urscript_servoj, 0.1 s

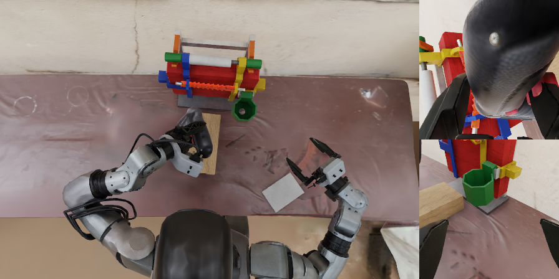R joints 6 -48 -42 -12 42 20 66, 253 -260 206, 74 63 -24, 65 -75 5, 81. L joints -72 68 -36 -43 -6 33 -52, 285 21 250, 51 -65 -56, -49 31 -81, 49. Camera 158 2 860, 17 -1 -98, 4 -100 2
servoj([0.1114, -0.8374, -0.7268, -0.2117, 0.7295, 0.3485, 1.1485]) # right
rq_move(3) # right
servoj([-1.2482, 1.1929, -0.6235, -0.7539, -0.1017, 0.5819, -0.9062]) # left
rq_move(102) # left

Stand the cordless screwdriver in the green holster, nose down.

servoj([0.1054, -0.8329, -0.7255, -0.2094, 0.7385, 0.3459, 1.1544]) # right
rq_move(0) # right
servoj([-1.3387, 1.0268, -0.6825, -0.7284, -0.0359, 0.6308, -0.8258]) # left
rq_move(236) # left
